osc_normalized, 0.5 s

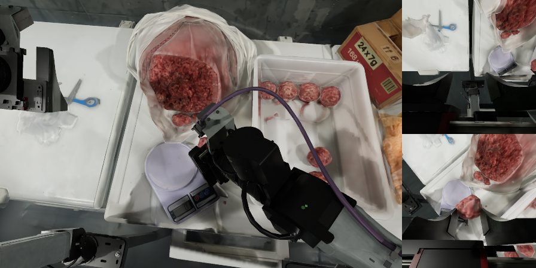R 248 21 193, 53 62 -58, 76 -65 -1, 54. L 273 349 310, 47 -2 -88, -1 -100 2, 87. Camera 93 18 691, 37 5 -93, 13 -99 0

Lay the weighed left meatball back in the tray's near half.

[0.119, -0.333, 0.085, 0.021, -0.015, -0.224, -0.14, 0.000, 0.000, 0.000, 0.000, 0.000, 0.000, -1.00]
